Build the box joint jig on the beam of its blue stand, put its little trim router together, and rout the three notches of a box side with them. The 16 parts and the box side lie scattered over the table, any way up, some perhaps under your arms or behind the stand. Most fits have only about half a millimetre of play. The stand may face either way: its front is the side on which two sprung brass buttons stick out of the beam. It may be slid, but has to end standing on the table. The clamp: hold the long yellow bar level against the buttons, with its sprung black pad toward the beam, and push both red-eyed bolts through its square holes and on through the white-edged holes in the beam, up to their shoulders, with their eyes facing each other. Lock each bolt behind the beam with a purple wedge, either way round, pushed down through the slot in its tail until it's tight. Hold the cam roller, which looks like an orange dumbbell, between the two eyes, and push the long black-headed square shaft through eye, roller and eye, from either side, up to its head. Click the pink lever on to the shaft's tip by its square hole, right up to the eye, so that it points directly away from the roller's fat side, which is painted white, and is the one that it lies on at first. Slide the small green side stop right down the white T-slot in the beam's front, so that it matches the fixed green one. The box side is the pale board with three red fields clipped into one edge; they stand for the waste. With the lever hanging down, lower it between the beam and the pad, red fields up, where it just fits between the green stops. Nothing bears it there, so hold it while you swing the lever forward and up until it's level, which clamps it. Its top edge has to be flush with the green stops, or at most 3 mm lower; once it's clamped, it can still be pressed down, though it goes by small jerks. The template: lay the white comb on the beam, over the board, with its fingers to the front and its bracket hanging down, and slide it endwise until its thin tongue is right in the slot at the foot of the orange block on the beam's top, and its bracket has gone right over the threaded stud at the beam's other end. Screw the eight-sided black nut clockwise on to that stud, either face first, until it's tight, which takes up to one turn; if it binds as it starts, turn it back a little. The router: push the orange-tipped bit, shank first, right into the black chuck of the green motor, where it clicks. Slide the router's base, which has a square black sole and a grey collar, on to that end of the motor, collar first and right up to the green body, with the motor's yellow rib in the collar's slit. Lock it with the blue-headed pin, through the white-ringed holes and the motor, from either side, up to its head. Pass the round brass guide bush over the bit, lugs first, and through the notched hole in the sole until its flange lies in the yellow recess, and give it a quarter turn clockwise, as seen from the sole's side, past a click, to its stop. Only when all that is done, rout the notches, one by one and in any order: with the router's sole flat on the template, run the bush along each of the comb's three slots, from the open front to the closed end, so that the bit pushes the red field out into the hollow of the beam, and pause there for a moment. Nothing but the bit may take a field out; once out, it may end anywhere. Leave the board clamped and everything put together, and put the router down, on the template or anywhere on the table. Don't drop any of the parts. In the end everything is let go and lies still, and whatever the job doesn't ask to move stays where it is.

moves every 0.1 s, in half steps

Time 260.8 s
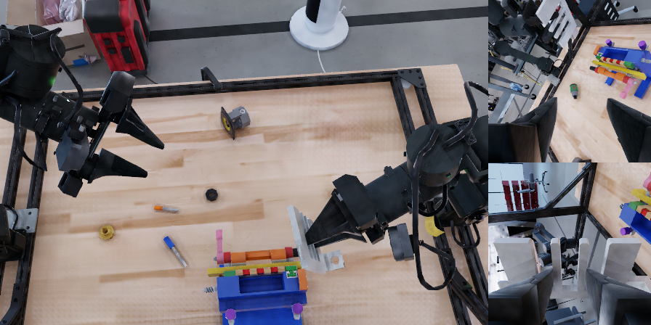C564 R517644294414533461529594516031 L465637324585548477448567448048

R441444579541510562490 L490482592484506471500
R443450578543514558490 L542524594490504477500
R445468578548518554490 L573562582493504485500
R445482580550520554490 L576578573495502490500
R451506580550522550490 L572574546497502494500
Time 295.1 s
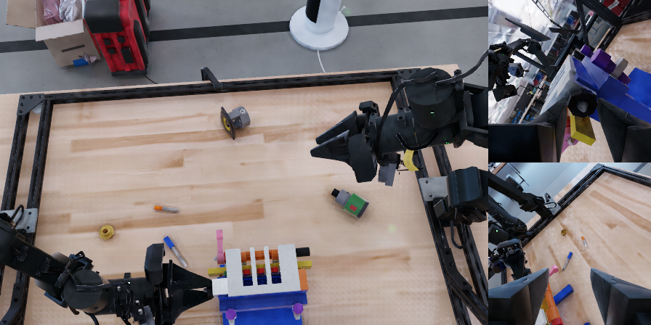C564 R526658335410544505532556577042 L483692286600506507498589454028

L500500500592502508500
L500500500592502508500
L502500500590502508506
L500500500592504508500
L500500502592504508500
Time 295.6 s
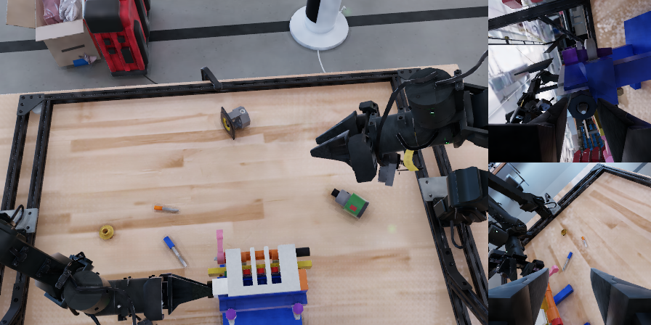C564 R526658335410544505532556577042 L483691286600506506492594532028

L500500502592502508500
L500500502592502508500
L500500500574502506500
L500500498556502505500
L500500500526500502500
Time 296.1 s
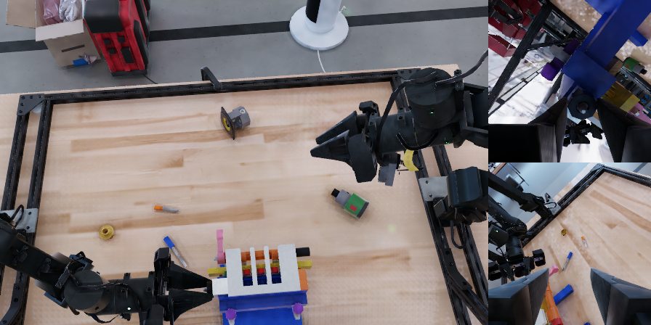C564 R526658335410544505532556577042 L483691285600506507491557582028

L500498500508500501500
hold
hold
hold
R502518500501502492518 L502500500500500500533
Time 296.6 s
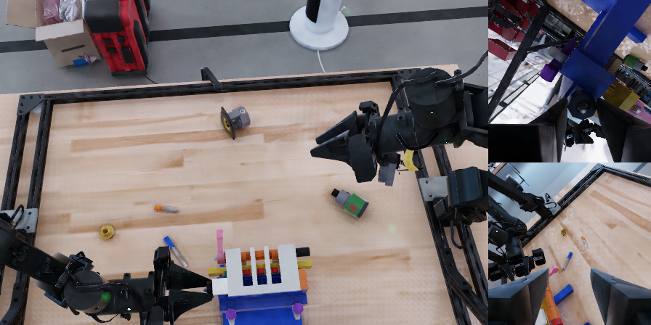C564 R526658335410544505532556577042 L483691285600507507490555583028

R506536497499500486518 L500500500500500500533
R515560493500500476511 L500500500500500500523
R521578494501500468500 L500502500500500500505
R535602489504500456500 L500502504
R549618490504500448500
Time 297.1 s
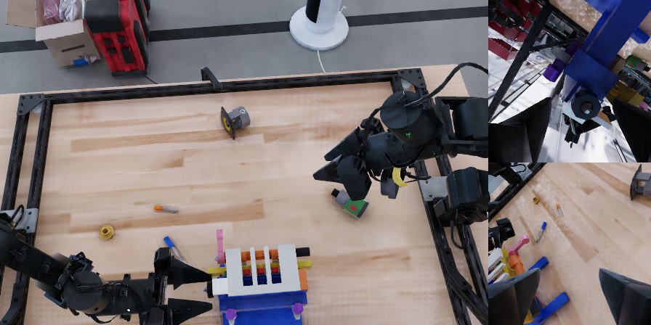C564 R532677334426567506546543578059 L483691285600506506492556583059

R567618492507500442500 L482502500
R577612494509498443500 L466500495
R585604497513496443500 L453484508490498503500
R592600502513496441500 L449468514480500504500
R576584504512496453500 L474442544457496508500
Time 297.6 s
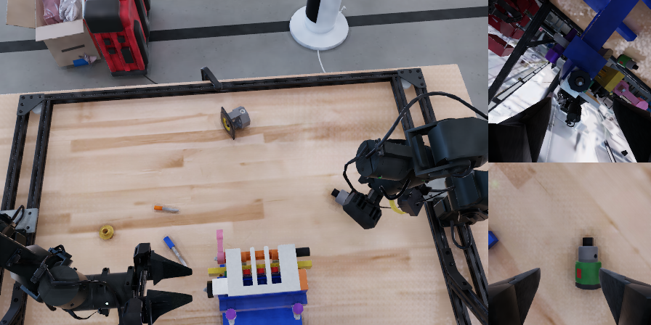C564 R550701333463592511557513581059 L475688287599509508488561579059

R558576507511496465500 L501422562441492511500
R526560506505498482500 L533432563433488512500
R503548506 L550448548431488510500
R496524504 L567462544431484508500
R498508500 L571470544431482508500
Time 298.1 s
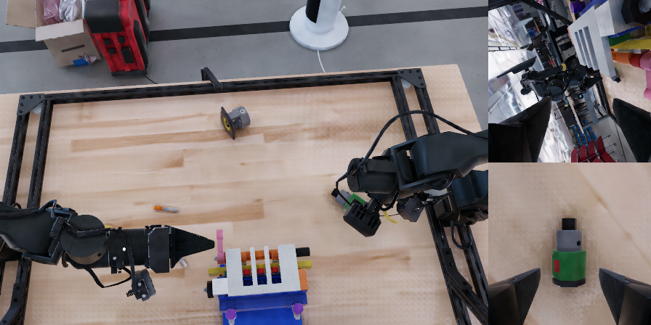C564 R557714334478596515557500582059 L485673303596525512472592526059

L576482547431480510500
L578488551433480508500
L576492555433478508500
L573494560433476508500
L565502564433472508500
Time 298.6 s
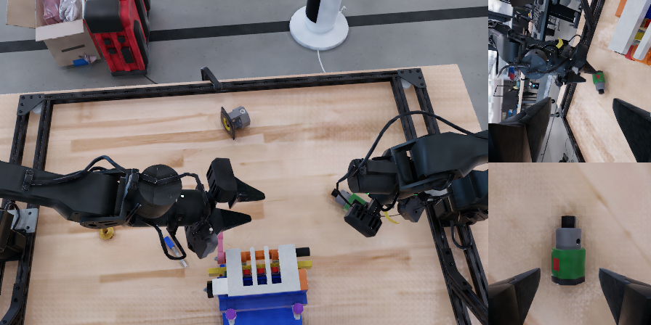C564 R557714334478596515557500582059 L504672318590541513466587464059

L559506565435472507500
L551518566435470505500
L546530568435470505500
L533556563437468505500
L525576558437466505500
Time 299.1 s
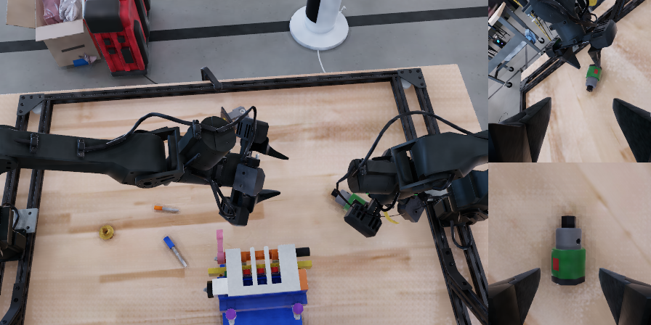C564 R557714334478596515557500582059 L514682335584553513480551416059

L512586543447470506500
L505584533455476504500
L500564518470484501500
L499548512476488500500
L499524506488492501500
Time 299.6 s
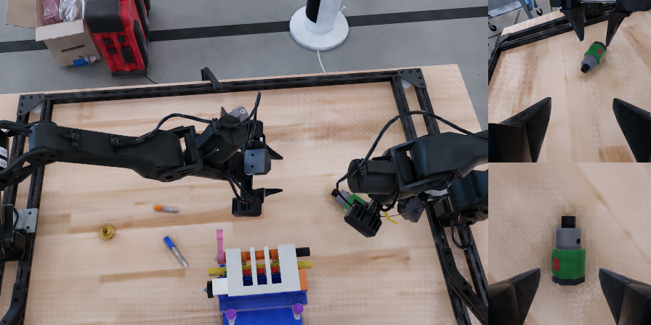C564 R557714334478596515557500582059 L515698342579560512497523403059

L502506498
L502496494
L502496496
hold
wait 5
R498506500
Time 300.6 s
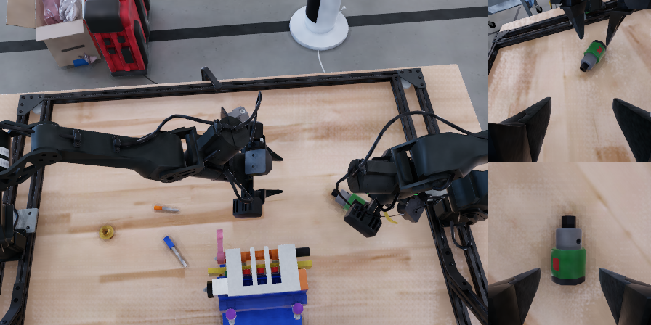C564 R557715334478596515557500582059 L515699342579560511497522402059

R498512502
R496522502
R494530501502500502500
R494532503
R494532503
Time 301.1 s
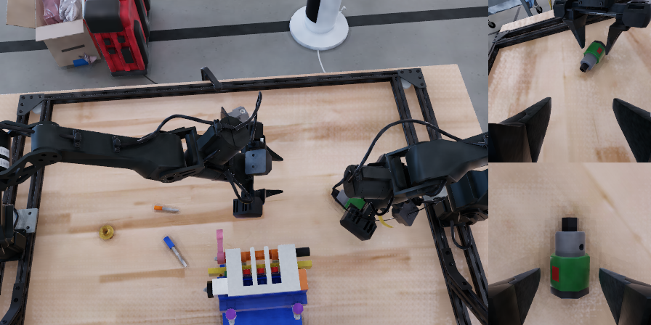C564 R556721334478596515557500582059 L515699342579560511497522403059

R496526504
R498520502
R500510502
hold
hold
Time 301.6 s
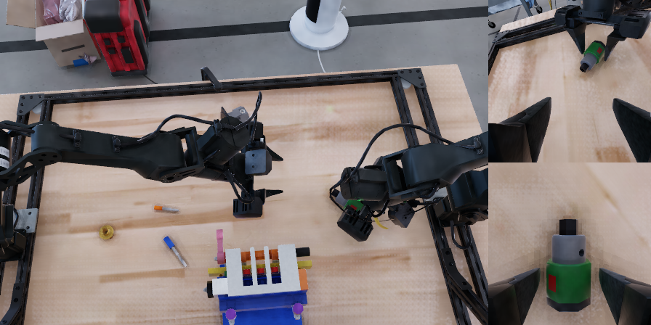C564 R556724335478596516557500582059 L515699342579560511497522403059

hold
R498498498498500500460
R500500500500500500460
R500500502500500500460
R500500500500500500461
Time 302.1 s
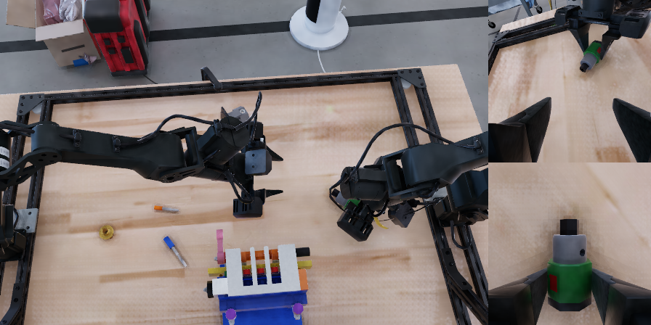C564 R556724335478596515557500582040 L515699342579560511497522403059

R500500500500500500461
R500500500500500500461
hold
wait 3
R500482500 L482502504500502504470
R498464500 L465504509499502506470
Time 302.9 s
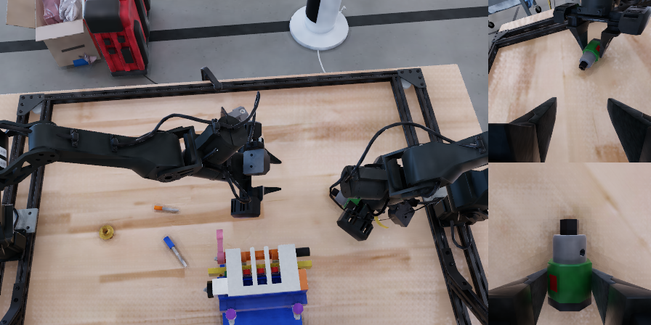C564 R555723335477596515557501582040 L514699342579560511497522403049

R478442498497506510490 L439508513497502512481
R464432495495512518490 L423508514497502516500
R424420492485526537490 L395512513496502520500
R398416491478536550490 L377516512494504522500
R388412491473538558490 L367524501492504523500
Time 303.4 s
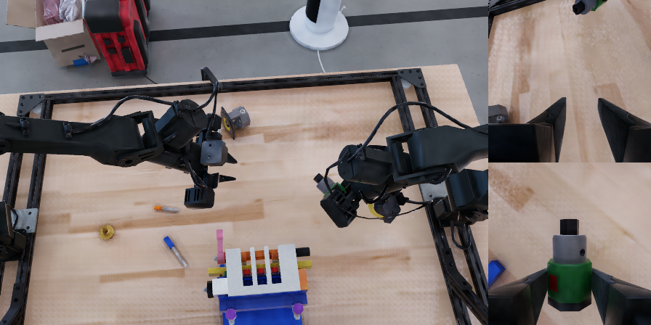C564 R542707334459590513567521571040 L492700345570571507492518402030

R391410489471534558490 L368524495490504521500
R399402489467532555490 L371526485490504521500
R403396490463530555490 L371528481488504519500
R412388491461526555490 L376532471487502517500
R418386491459524553490 L376538466487502517500
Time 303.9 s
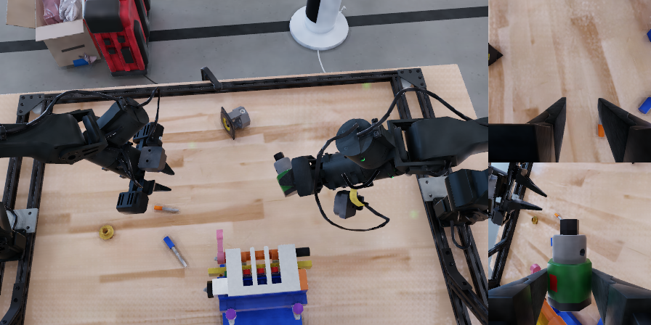C564 R514680331421560507559573535040 L456707341556583497487506401030

R431378490457520553490 L407546466489502513500
R439374491455516552490 L436554473489502511500
R449368492455512552490 L477550484494502505500
R456366492455508552490 L503544492
R468364493453504552490 L508524497
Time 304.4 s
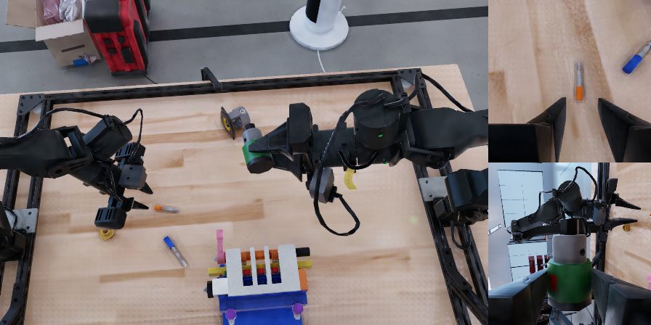C564 R500649329402521503521598495040 L446718336551585491485499401030

R477362492453500552490 L502508500
R488378495460498545490
R494398496465496537490
R500424496474494528490
R502444496482496523490
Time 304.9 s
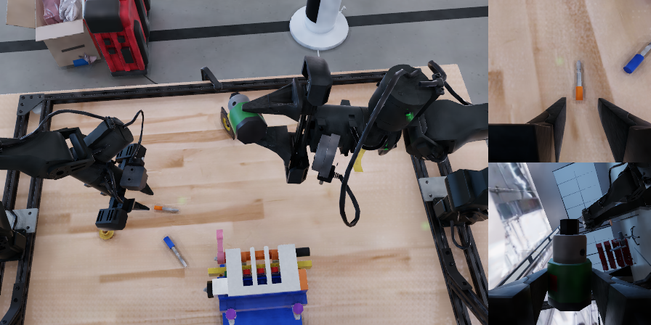C564 R497625328401490501490594466040 L446719336551586491485499401030

R502470498493498511490
R500490498
hold
hold
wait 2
L504506500
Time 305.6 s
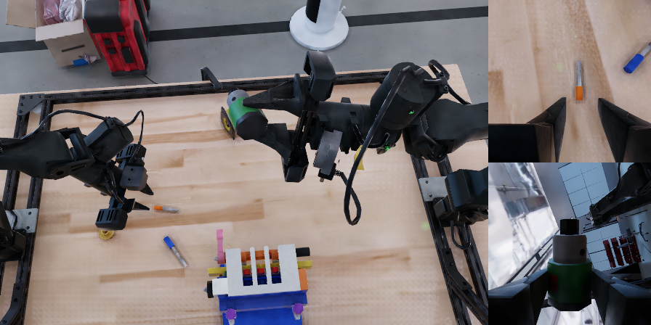C564 R497621328401485500486592464040 L446719336551586491485499401030

L504512500500498498500
L508522499
L510530499
L512530497
L510532499
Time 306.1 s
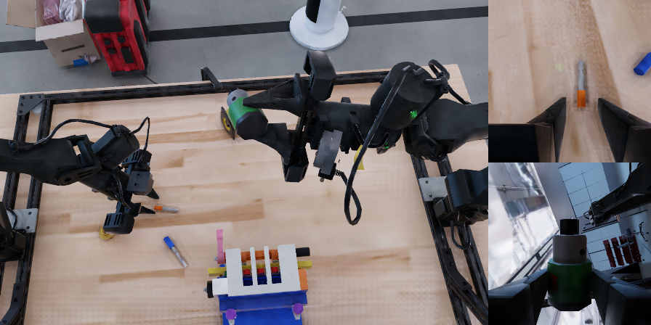C564 R497621328401485500486592464040 L448725336552585492486499401030

L508526499
L506518501
L504508500
L500504500
hold
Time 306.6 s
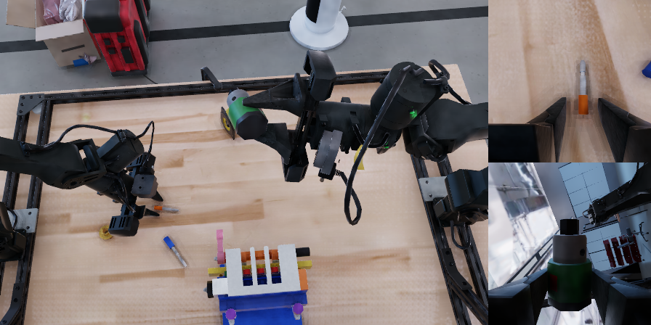C564 R497621328401485500486592464040 L450728336552585492486499401030

hold
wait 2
L500502500500498500471
L500502500500498500471
L498500498500500500483
L498502500500500500493
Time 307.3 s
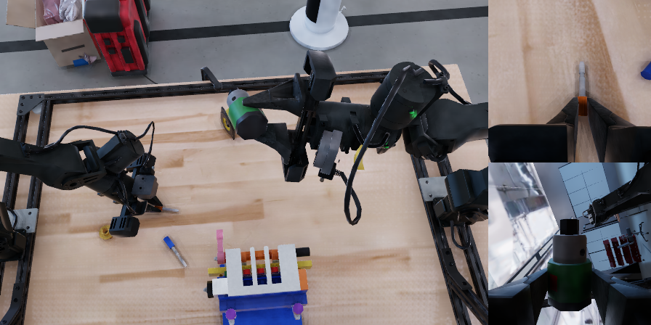C564 R497621328401485500486592464040 L450728335553585492486499401008

L498502500500500502493
L498502498500500502493
hold
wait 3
R504494502494496501490 L500484500
R508488505488490503490 L500468500
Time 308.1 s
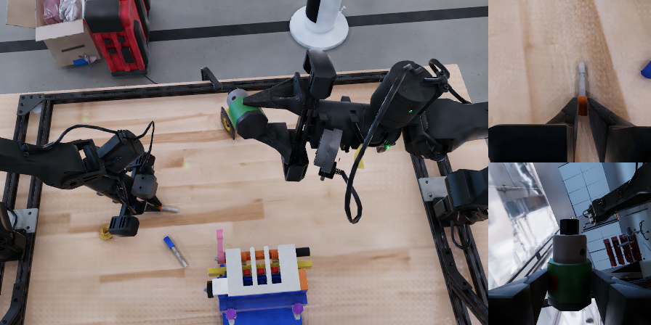C564 R497621328401485499486591461040 L449726335551586492487499401009

R517482509482480504490 L515442507507502493493
R523476510475474506490 L525428512511502487493
R524476506470466503490 L548410524522502476493
R522476504466458501490 L566402532531504468493
R510486505466454497490 L574394532535504463493
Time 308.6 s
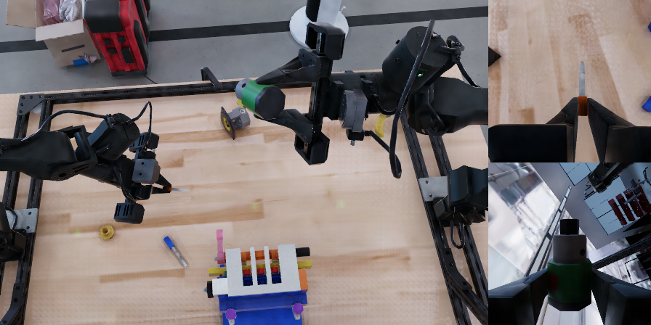C564 R501616331404479481495579439040 L458710340562578502486514402009

R498498502466454495490 L572390530533502461493
R492510503471460492490 L564386523531498460493
R492512505477466490490 L558382521531498460493
R496510504487474491490 L551378514529498460493
R498512504491480493490 L545376512527498460493
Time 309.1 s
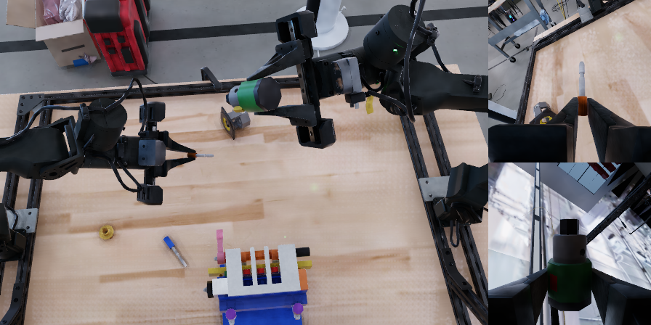C564 R500617333413477456522562424040 L474683346584551521496543410009

R500506502494490496490 L534372505525496460493
L528372500525496460493
L520370496521496460493
L515370493519494459493
L509384491515496465493
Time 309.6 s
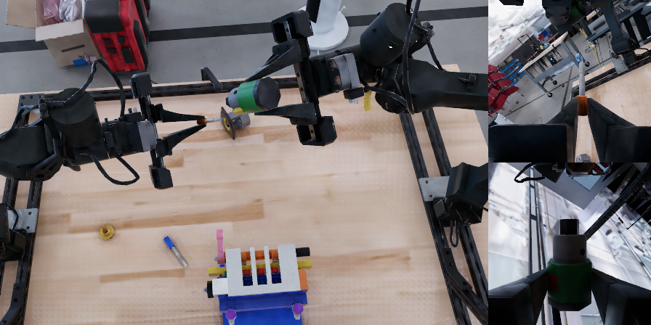C564 R500618333415478453526559424040 L481650346594512531519559421009

L509402491512496473493
L515432487507498485493
L521454486502500494493
L515478491
L504490496
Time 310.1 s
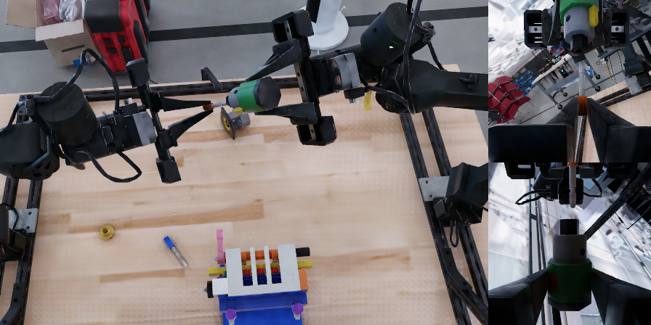C564 R500618333415478453526559424040 L485638343595503532524560424009

hold
hold
hold
L500494500
L500496498
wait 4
L498496500
L496496500
L496496498
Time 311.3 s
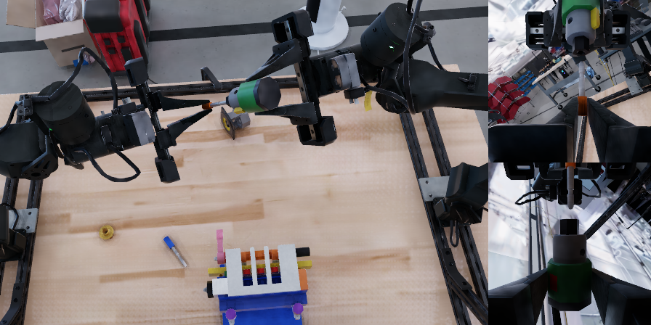C564 R500618333415478453526559424040 L485637343595502532525560424009

L498498498
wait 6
L502498500
L504496498
L504494498
L506494499
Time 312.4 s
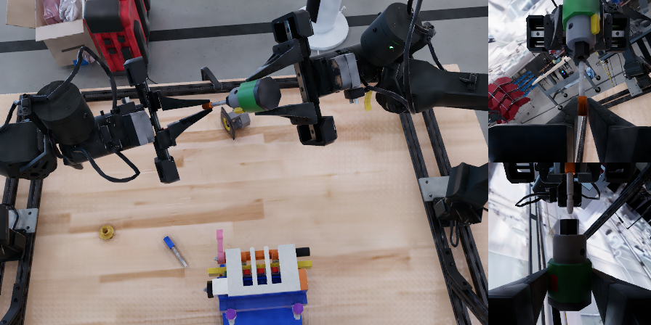C564 R500618333415477453526559424040 L485636343595502532525560424009

L504494498
L504494496
L504496498
L504494498
L506496499
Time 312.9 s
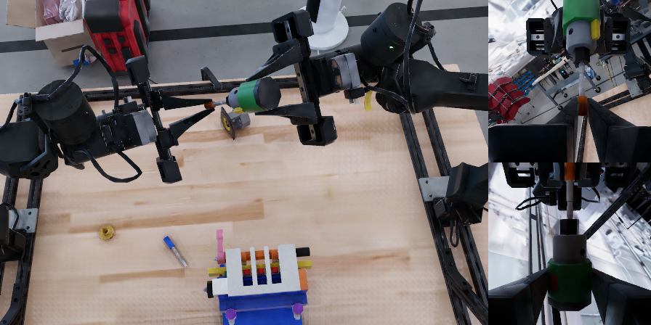C564 R500618333415477453526559424040 L486635342595502532525560424009

L506498499
L504498498
L504494498
L504498498
hold
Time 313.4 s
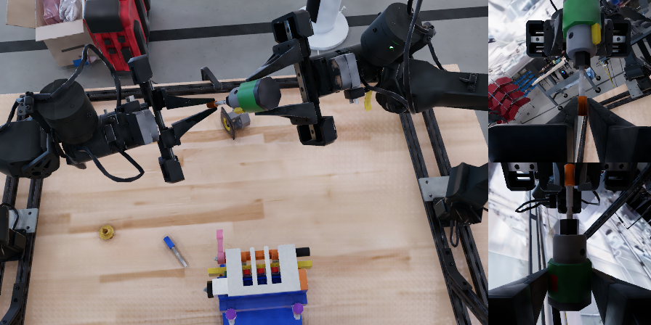C564 R500618333415477453526559424040 L487634342595502532525560424009

hold
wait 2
L504496498502500498506
L506494497
L506492499
L506494499
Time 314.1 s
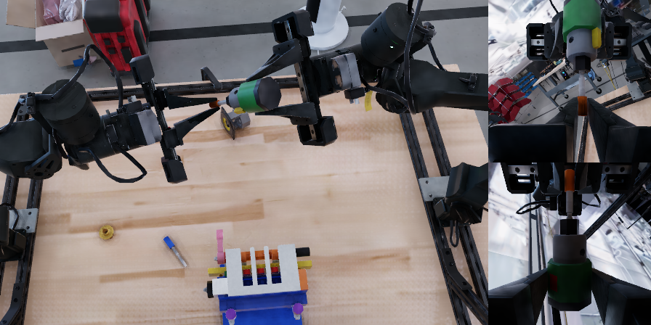C564 R500618333415477453526559424040 L488633341595501533525560424009

L506494497
L506492497
L506492497
L506492497
L508494499
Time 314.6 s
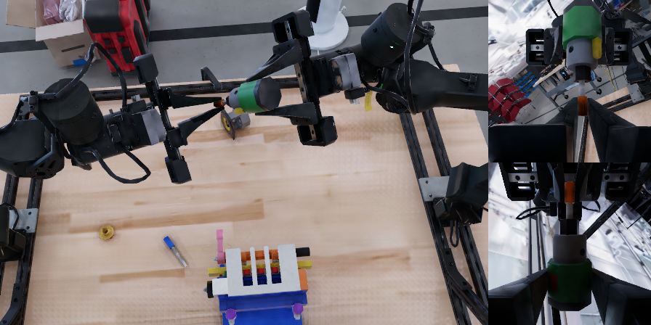C564 R500618333415477453526560424040 L490631340595501532525560424009

L508494499
L502496498
hold
R498504500
hold
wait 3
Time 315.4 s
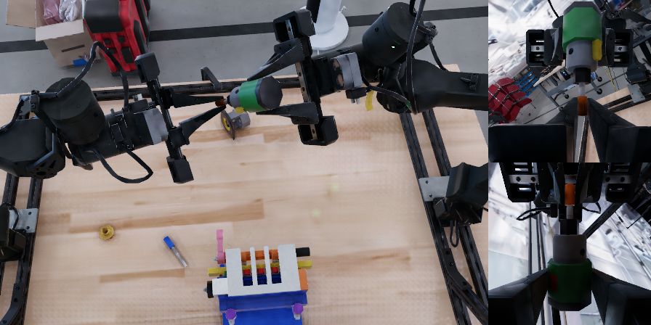C564 R501617333415477453526560424040 L490631340594501533526560424009

L500498500498500500540
L502500500498502500540
L500500500500500500540
R502496500 L500500500500500500540
L500502502500500500528
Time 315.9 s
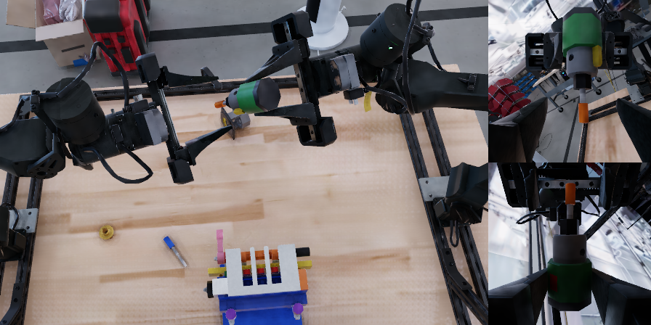C564 R500618333414478453526559424040 L490631340595501532525560424072

L500498500500500500514
hold
hold
hold
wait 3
L482500495
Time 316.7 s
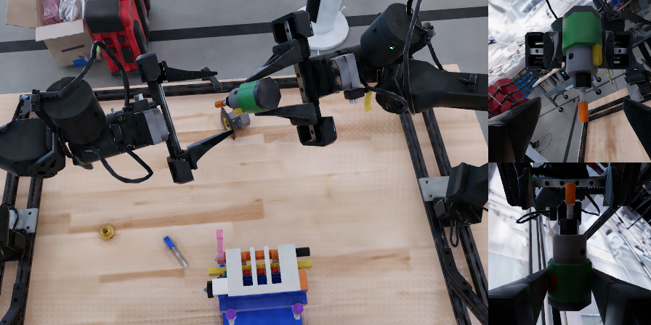C564 R500618333415478453526559424040 L490631340595501532525560424079

L467502487
L443490489
L424480496498498502500
L406458516493496507500
L399446532489494513500
